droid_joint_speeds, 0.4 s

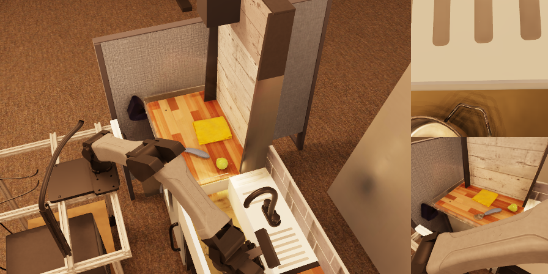R joints -62 151 117 -51 -31 -57, 277 -402 -77, 49 17 -86, 0 -98 -20, 21. Camera 43 -843 990, 22 64 -73, 95 -32 0

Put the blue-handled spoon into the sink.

[-0.05, -0.20, 0.39, -0.72, 0.00, -0.01, 0.71]
